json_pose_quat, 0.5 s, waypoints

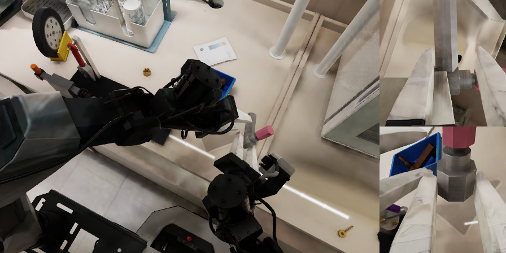R 365 -15 175, 92 18 -34, -4 -85 -53, 28. L 389 15 194, 47 -64 -61, 36 -50 79, 35. Camera 145 13 695, 35 17 -92, 44 -90 0
{"right": {"position": [0.365, -0.015, 0.175], "rotation": [0.221, -0.801, 0.168, -0.531], "gripper": 0.028}, "left": {"position": [0.389, 0.015, 0.194], "rotation": [0.418, 0.854, 0.278, 0.138], "gripper": 0.035}}

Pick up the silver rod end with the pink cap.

{"right": {"position": [0.374, -0.014, 0.172], "rotation": [0.110, -0.826, 0.051, -0.550], "gripper": 0.000}, "left": {"position": [0.410, 0.055, 0.229], "rotation": [0.367, 0.907, 0.199, 0.065], "gripper": 0.042}}
